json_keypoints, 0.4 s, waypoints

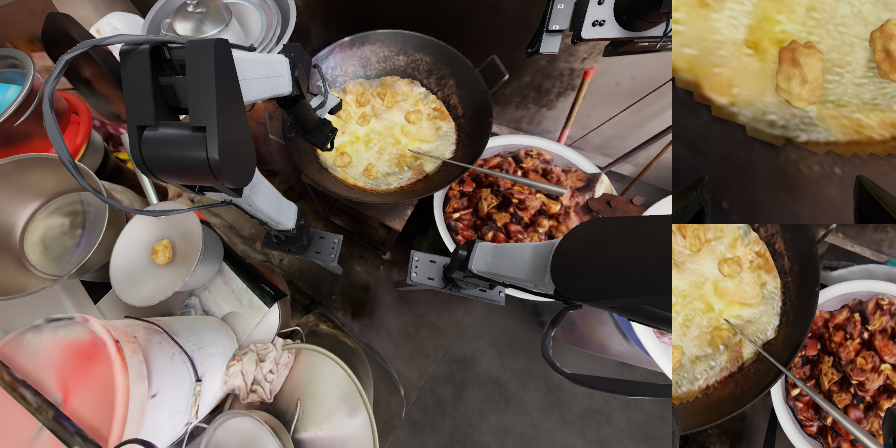R 304 -209 542, 50 6 -87, 12 -99 0, 98. L 285 207 288, 21 -10 -97, -40 -91 0, 70. Camera -84 4 798, 26 19 -95, 24 -96 -12
{"right": {"points": [243.9, -216.5, 645.8, 296.9, -150.8, 542.1, 310.4, -267.8, 541.8]}, "left": {"points": [260.2, 218.3, 404.7, 267.0, 165.3, 288.1, 303.5, 247.9, 287.7]}}

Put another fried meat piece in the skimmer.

{"right": {"points": [244.1, -216.4, 645.8, 297.0, -150.5, 542.1, 310.6, -267.9, 541.8]}, "left": {"points": [289.6, 180.0, 341.8, 290.1, 130.9, 223.3, 331.3, 211.7, 224.7]}}
